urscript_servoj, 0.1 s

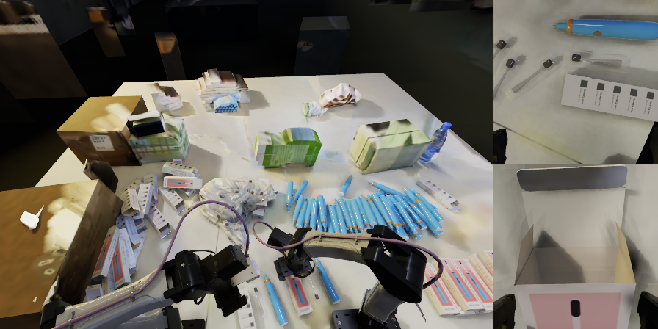R joints 51 98 52 -46 -3 41, 158 -99 26, -6 1 -100, 17 -98 -2, 73. L joints -68 60 58 -65 -1 1, 87 100 196, 16 -36 -92, -93 -37 -2, 86. Camera -98 61 882, 70 -2 -71, -5 -100 -2
servoj([0.8955, 1.7097, 0.9092, -0.8007, -0.0500, 0.7160]) # right
rq_move(48) # right
servoj([-1.1810, 1.0413, 1.0081, -1.1405, -0.0103, 0.0150]) # left
rq_move(11) # left

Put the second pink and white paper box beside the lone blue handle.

servoj([0.8939, 1.7205, 0.9087, -0.7967, -0.0406, 0.7083]) # right
rq_move(44) # right
servoj([-1.1772, 1.0369, 1.0193, -1.1489, -0.0046, 0.0202]) # left
rq_move(10) # left
